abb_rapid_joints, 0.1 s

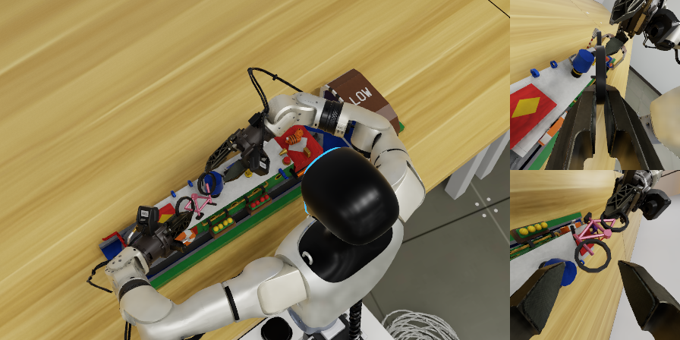R joints -50 -34 42 17 -10 -43 50, 291 39 212, 4 86 -52, 28 49 83, 57. L joints -50 84 -87 7 -96 0 -62, 261 139 198, 23 -93 -28, -76 -35 55, 6. Camera -308 417 1554, 37 -29 -88, -62 -79 0
T_ROB_R: MoveAbsJ [-49.7,-33.9,42.2,17.0,-10.1,-43.2,49.7], vmax, fine, tool0;
T_ROB_R: g_MoveTo 56.8;
T_ROB_L: MoveAbsJ [-49.6,83.7,-86.5,6.6,-96.3,0.0,-61.6], vmax, fine, tool0;
T_ROB_L: g_MoveTo 5.8;

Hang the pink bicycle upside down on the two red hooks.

T_ROB_R: MoveAbsJ [-49.4,-37.7,41.1,15.4,-5.9,-44.9,51.9], vmax, fine, tool0;
T_ROB_R: g_MoveTo 57.0;
T_ROB_L: MoveAbsJ [-45.5,88.9,-86.4,6.9,-97.1,-6.9,-61.5], vmax, fine, tool0;
T_ROB_L: g_MoveTo 0.0;
